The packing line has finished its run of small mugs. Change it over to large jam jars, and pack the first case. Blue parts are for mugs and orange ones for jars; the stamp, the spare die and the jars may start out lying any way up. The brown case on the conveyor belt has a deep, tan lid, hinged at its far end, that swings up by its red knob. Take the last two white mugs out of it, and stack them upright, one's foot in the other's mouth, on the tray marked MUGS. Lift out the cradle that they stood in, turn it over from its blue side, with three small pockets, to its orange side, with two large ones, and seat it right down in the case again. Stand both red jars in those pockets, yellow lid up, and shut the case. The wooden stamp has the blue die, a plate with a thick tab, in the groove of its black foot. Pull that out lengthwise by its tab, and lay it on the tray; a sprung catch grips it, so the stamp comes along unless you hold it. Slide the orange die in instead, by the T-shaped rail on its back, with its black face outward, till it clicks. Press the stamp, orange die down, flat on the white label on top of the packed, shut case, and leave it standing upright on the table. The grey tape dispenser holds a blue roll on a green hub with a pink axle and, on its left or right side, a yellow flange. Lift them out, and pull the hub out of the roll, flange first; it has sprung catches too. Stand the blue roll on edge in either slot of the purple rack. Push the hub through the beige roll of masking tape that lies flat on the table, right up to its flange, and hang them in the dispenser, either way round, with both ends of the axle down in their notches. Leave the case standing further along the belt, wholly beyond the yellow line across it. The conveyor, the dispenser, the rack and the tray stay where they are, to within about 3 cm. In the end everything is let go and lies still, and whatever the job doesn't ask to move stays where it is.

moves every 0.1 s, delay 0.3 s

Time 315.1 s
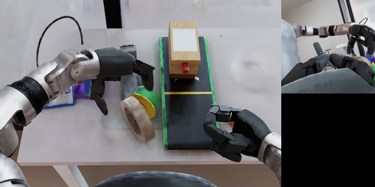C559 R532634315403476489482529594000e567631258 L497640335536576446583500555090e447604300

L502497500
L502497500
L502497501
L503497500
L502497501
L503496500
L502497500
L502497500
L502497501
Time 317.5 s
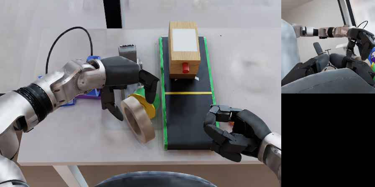C559 R532634315403476489482529594000e567631258 L500644331537575445584499555058e447606299

L502501498
L502500499
hold
hold
hold
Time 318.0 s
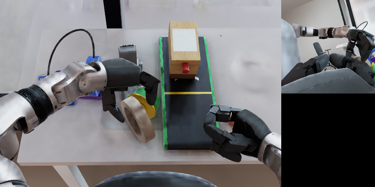C559 R532634315403476489482529594000e567631258 L500644331537575445584499555058e447606299

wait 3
L500500499500500499460
L500500499500500499460
L500499500500500500460
L501498500501500500470
L501499500501500500479
L501498500501500499479
L500498501501500499479
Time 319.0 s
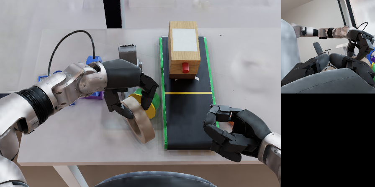C559 R532634315403476489482529594000e567631258 L500645330537574445583499555024e447607299

hold
hold
hold
hold
hold
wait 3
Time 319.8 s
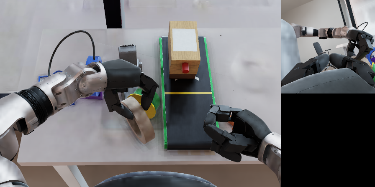C559 R532634315403476489482529594000e567631258 L500644330538574445583498555024e446606299

hold
R498498501504496493538 L495498497
R496497502509492486538 L490497493
R491499505515487478533 L487495490
R486503507518484474522 L489495487
R483508509521482471514 L483487491501499494490
R482511509521482470510 L479479494503497489490
R481514509521482470508 L471469504507492479490
R481515510521482470507 L469463510510490472490
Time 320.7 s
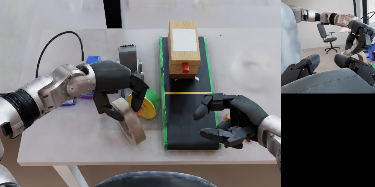C559 R528633317404505473474519595028e570627265 L494643328538575446583498556024e441605295

R481516510521482470506 L464460518512487467490
R482516511522483470505 L460459523513483467490
R482517511522483470505 L457462526515480470490
R481518512522482471505 L453464528516477472490
R480517512522482471505 L453473527517475479490
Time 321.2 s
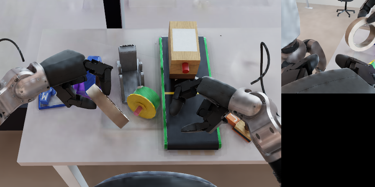C559 R519638321428555457452507588032e570622278 L480631332568563462568467565024e434604287

R481517512523483471505 L454482526517473484490
R481516512524483470505 L462494519515476493490
R482516513524483471505 L470502514514480499490
R483515514524483470505 L480508507508487503490
R484514514525483471505 L487509503504493502490
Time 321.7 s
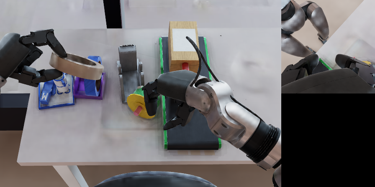C559 R510645325472590466432506573032e563618290 L461620344592540503527434570024e434608285

R484513513525483471505 L493507500501497501490
R485512514525483471505 L496504499
R486510514524484474505 L498503499
R489509514523486475505 L499503499
R491506513521488478505 L498503499
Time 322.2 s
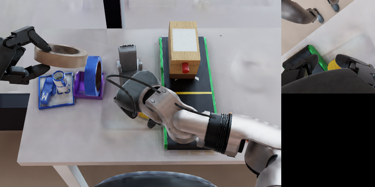C559 R501652329519598495418518554032e551614299 L455621347590539521517427566024e435610286

R492504512520488480505 L498503499
R495502511516491485505 L499503499
R496500510513493489500 L499502499
R498497509508496494500 L499502499
R498495507506498498500 L499503499
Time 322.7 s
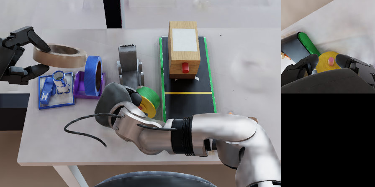C559 R497658332548584527416534543032e539613302 L455621347589540521517427566024e435610286

R498494506504499500500 L499502499
R497494506504499500500 L499502499
R497494505503499500500 L498503499
R497494505503500500500 L498503499
R497494505503499500500 L497503500
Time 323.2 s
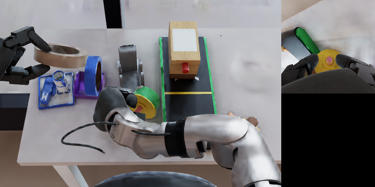C559 R497659333552578534417537541032e536613302 L455621347590539521517426566024e435610286

R497494505503500501500 L498503499
R497494505503499501500 L498503499
R497494505503500501500
R497494505503499501500
R497494505503500501500
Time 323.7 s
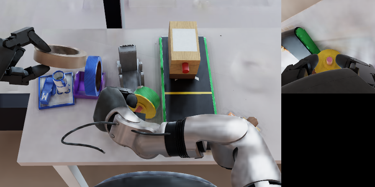C559 R497659333553578534417538541032e536613302 L455622347589540521517427566024e435610286

R497494505503500501500
R497494505503500501500
R497494505503500501500
R497494505503500501500
R497494504503499500500
R498496503
R498498502
R499499501
hold
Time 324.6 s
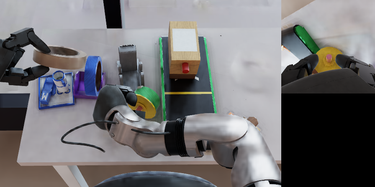C559 R497658334552577536417537542032e536613302 L455622347589540521517427567024e435610286

R498499500
R498499500
R502503503501499501500
R505507506502498501500
R508511508
R510514508
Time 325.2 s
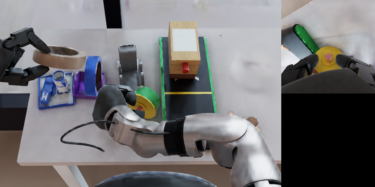C559 R496658334552577536417536542032e536613302 L454622347589540521517427567024e434610286

R509512506
R508510504
R505506502
R503504500
R502503499
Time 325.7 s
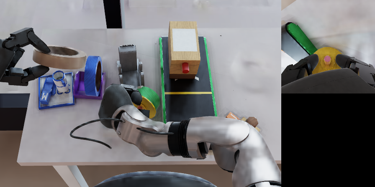C559 R499662337550577539416534542032e537615301 L454622347589540521517427567024e434610286

R502503499
R502503499
R502502499
R502502499
R501502499
R501503499
R501502499
R501502498
R501502498
R501502498
R501502499
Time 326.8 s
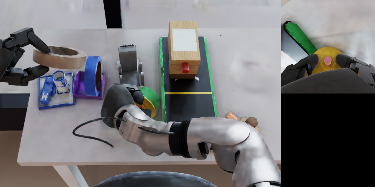C559 R500662338551577539416534542032e538615301 L454622347589540521517427567024e434610286

R501502499
R501502499499500499466
R501502498499500499466
R501502498499500499477
R501502498500500500493
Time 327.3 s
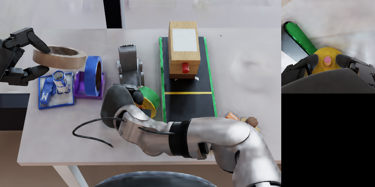C559 R500662338551577539416534542029e538615301 L454622347589540521517427567024e434610286

R501502499500500500493
R501502499500500500493
R501502499
R501502499
R501502499
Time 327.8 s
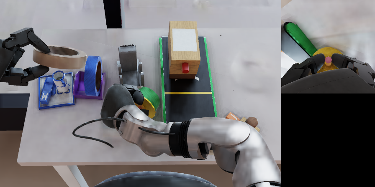C559 R500662338551577539416534542011e538615301 L454622347589540521517427567024e434610286

R501502499
R501502499
R501502499
R501502499
R501502499
R501502499
R501502499
R501502499
R501502499
R500502499
R499493496
R498484494
R497475495
R495468500
R494463503498505506493
R493461502493510511493
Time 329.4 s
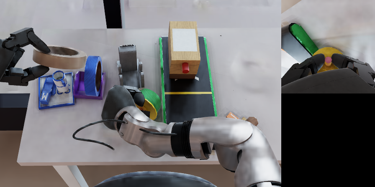C559 R501661336552577537417536541011e539614301 L454622347589540521517427567024e434610286

R490460503488518518493
R488459506485522522493
R486460508483524525493
R486462509482524526493
R486466508482524526493
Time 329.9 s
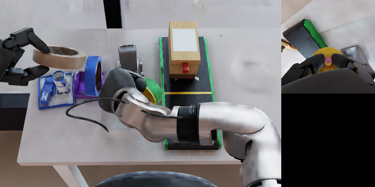C559 R499648336547585523419531550011e541608304 L454622347589540521517427567024e434610286

R486467509482524527493
R487469509481523527493
R488469509481523527493
R488471508481522526493
R488472508480522526493
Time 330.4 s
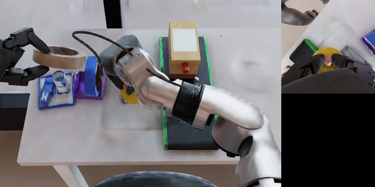C559 R494636339515598486432520570011e538606305 L454622347589540521517427567024e434610285

R489473508480521526493 L504502489501503503490
R489474508480521526493 L507505478501506505490
R490475507480520525493 L518511465502508507490
R490477506481519525493 L528514459504508505490
R492480505483516521493 L542515460509504503490
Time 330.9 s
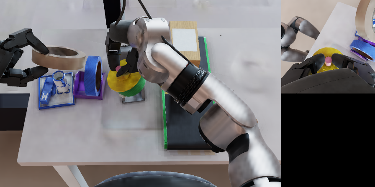C559 R490627343470587461452522585011e534603305 L454622345589541521518427566024e433610283

R491481504486513518493 L550513465514499500490
R493484503490509513493 L554510479520493497490
R493486502494506510493 L552507491523489495490
R494488500498502506493 L542504502522487495490
R494489499500500504493 L531503505519487496490
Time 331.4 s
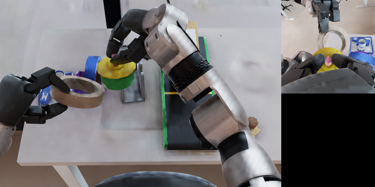C559 R488621346435561454468533589011e531601306 L467629328588542522522422559024e427607272

R495490499 L516502505514489498490
R495490499 L510502501509493499490
R496491499 L504501499505497500490
R496491499 L504500498e503507496
R495491499 L504500497e502505496
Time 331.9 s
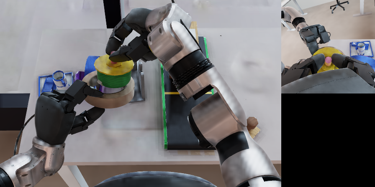C559 R487620347429554455470536589011e530601306 L482631328585524547504408540024e432619272

R496491499 L503499498
R496491499 L503498499
R496490499502498501493 L503499498
R496491499502498501493 L503499498
R496491499502498501493 L503499498
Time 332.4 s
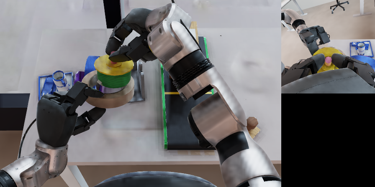C559 R487620347429554455470536589011e530601306 L482632328584523549503408538024e433621271

R495490499502498501493 L503499498
R496490499502498501493 L503499498
R495490499503498501493 L503499498
R495491499503498501493 L503499498
R495491499503498501493 L503499499
R496491499502498501493 L502499499
R496491499502498501493
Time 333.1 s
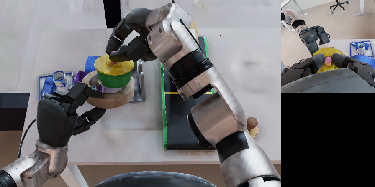C559 R487620347429554455470536589011e530601306 L482632328584523549503407538024e433621271

R496491499502498501493
R495491499502498501493
R495491498502498501493
R495491498502498501493
R495490499503498501493
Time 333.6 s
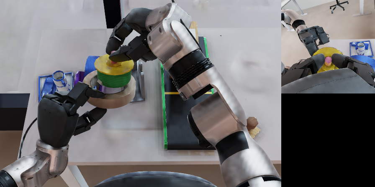C559 R487620347429554455471536589011e530601306 L483632328584523549504407537024e433621271

R496491499502498501493
R496491499503498501493
R494491498503498501493
R491492497505499502493
R491493497504500502493
R492493497504499502493
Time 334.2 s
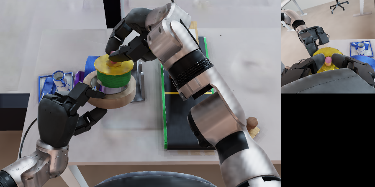C559 R487620347429554455470536589011e530601306 L483632328584523549504407537024e433621271

R494492498503499501493
R495492498503499501493
R496493499
R496493499
R497493499
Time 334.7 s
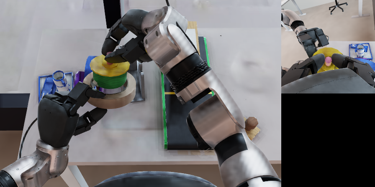C559 R485620346428554456471533590011e530602305 L483632328584523549504407537024e433621271

R497493499
R497493499
R497493499
R497493499
R497493500
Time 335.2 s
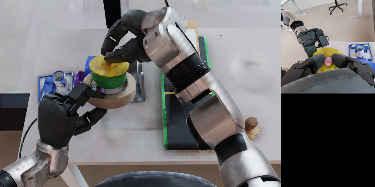C559 R485620346428554457471533590011e530602305 L483632328584523549504407537024e433621271

R497493500
R497494500
R497493499502498500493
R497492499
R497496498
R496500496503498500493
R496503495503499499493
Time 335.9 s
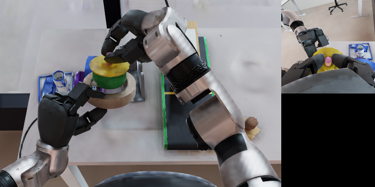C559 R485620346428554457471533590011e530603305 L483632328584523549504407537024e433621271

R496504494503499499493
R496505494503499499493
R496508493
R496511492 L500498500
R496511493
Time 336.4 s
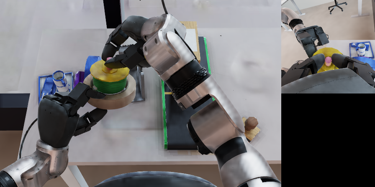C559 R485623344428554457472533590011e531606304 L483632327584524548504407538024e433621271

R496508494503498500493
R496505495503498500493
R496499497503498500493
R496497497
R496497497 L500498501
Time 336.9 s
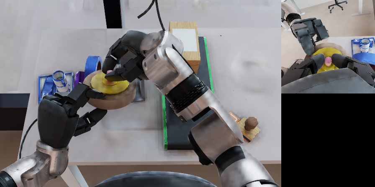C559 R485630342428554457472533590011e532611303 L483632327584523549504407537024e433621270

R496497497 L500498501
R496497497
R496497497
R497497498
R498498499
R499498499
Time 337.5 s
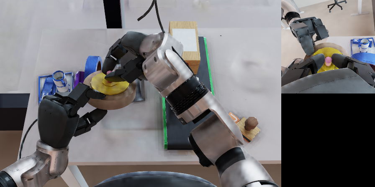C559 R485630342428555458472532591011e532612302 L483632327584523549504407537024e433621270

R499498499
R498498499
R498498499
R498498499
R499498499
hold
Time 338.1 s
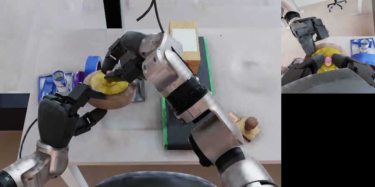C559 R484630342428556458471531591011e532612302 L483632327584523549504407537024e433621271

R499499499
R498499499
R498499499499499500533
R499499499499499500533
R499498499500499500526
R499497500501499501517 L500502499
R498497500501499501512 L500502499
R499497500500500501509 L500502499
R499497500500500501507 L500502499
R499497500500500501506 L500503499
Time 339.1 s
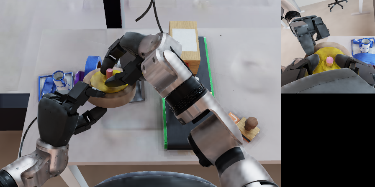C559 R484630341429556457471532590031e532612302 L483631328584522549504407536024e433621271

R499497500500499501505 L500502499
R498497500501499501505 L500502499
R498497500501499501505 L500502499
R499497500501500501505 L500502499
R499497500500499501505 L500502499
R499498500500499501505 L500502499
R503494504500500500505 L500502499
R507489508501500501505
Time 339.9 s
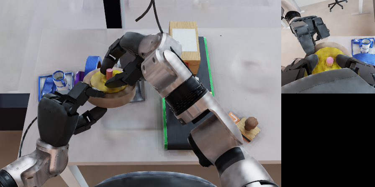C559 R484630341429556457471532590034e532612302 L483631328584522549504407536024e433621271

R517486510502503499505
R526485510504506498505
R541486504507510497505
R552491498508513495505
R560493494510516494505 L499490501500505507490
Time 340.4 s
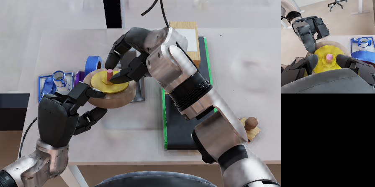C559 R488628343429556458473532591034e535611303 L483631328584523549504407536024e433621271

R560493492510517495500 L498480501499509514490
R562494492510518496500 L500470508499514523490
R561494492510518497500 L505466514498516528490
R558493495510519498500 L510473521497516533490
R555492497510520498500 L512483524497514535490
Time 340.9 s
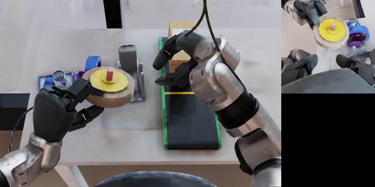C559 R513627341427566480495525597034e552615298 L482628328584534542519409537024e431616272

R546492499509519498500 L514495528496511536490e512491533
R541493501508518498500 L514504530495510538490
R528494502507515499500 L514509532495508539490
R520495502506513499500 L512511534495507539490
R512495503504508499500 L510517531494506537490
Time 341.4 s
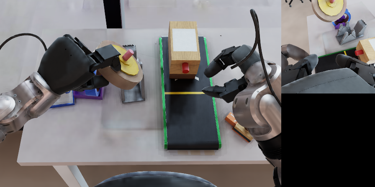C559 R535627337429570506522515596034e565618288 L489619336565573521568432527024e432604284

R509497502502505499500 L509517528494505535490
R507497503501503499500 L503515521495503528490
R507497503502503499500 L499510517497501523490
R506497502502503499500e497504499 L496505512498500515490
R506497502502503499500e496504499 L497500509499500511490
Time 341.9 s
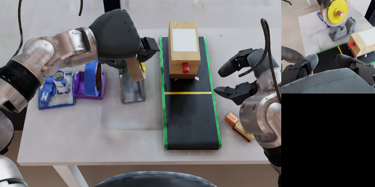C559 R540626337430570516532510594034e567619286 L498625347519598509597480515024e447599301

R507498503501503499500 L497496506500499505490
R508498503501503499500 L498494505501498502490
R506499502 L500493504
R506498502 L500493505
R505499502 L500492504
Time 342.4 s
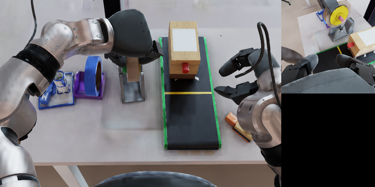C559 R540625337431570517533510594034e566620286 L498629350499600505599500513024e455596305

R505499502 L500492504
R506499502 L501493504
R506499502 L501493505
R506498502 L501493505
R506498502 L501493504
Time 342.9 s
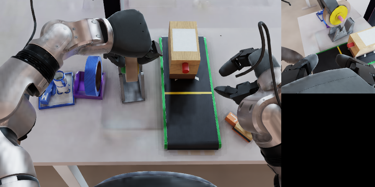C559 R540625337430570517533510594034e566620286 L497629350498600505599501513024e454596305

R506498502 L501492504
R506498502 L502492504
R506498502 L501493504
R506499502 L501493504
R505499502 L501493504
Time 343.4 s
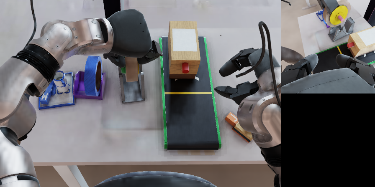C559 R540626337430570517533510594035e566621286 L497629350498600505599501513024e454596305

R503499501 L501493505
R502500501 L501493505
R502500501 L501493504
R502500501 L501493503
L501493503
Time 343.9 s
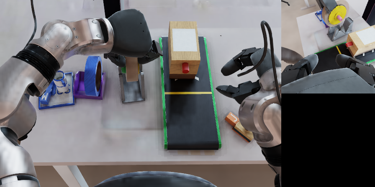C559 R541625337431570518534509594035e566620286 L497629350499600505599501514024e454596305

R502500501 L501493503
L501493503
L502493503
L502493503
L501495502
L501495502
L501495502
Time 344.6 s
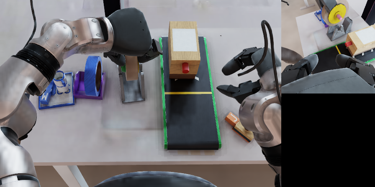C559 R541625337431570519534509593035e566620286 L497629350499600506599501514024e455596305

L501496502
L501496502
L501495502
L501495502
L501496502
L501496502
L502501503503499499490
L503506504504498499490
L503509504504499500490
L502510504
L502506503
L500503502
L499500502
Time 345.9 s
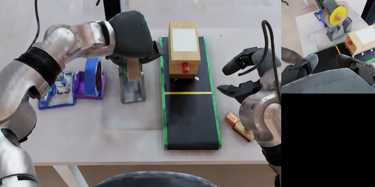C559 R541625337431570519535509593035e566620286 L498631351500600508599499515024e454597305

hold
L500499502
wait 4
L499503501
L499508500500500500490
L499513500
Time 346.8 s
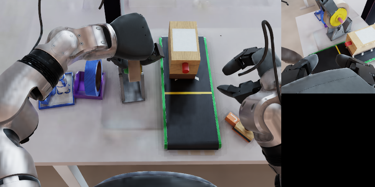C559 R541625337431570519535509593035e566620286 L498632351499600509599499515024e455598305

L499516500
L498515500
L496513500
L497513499
L498513500
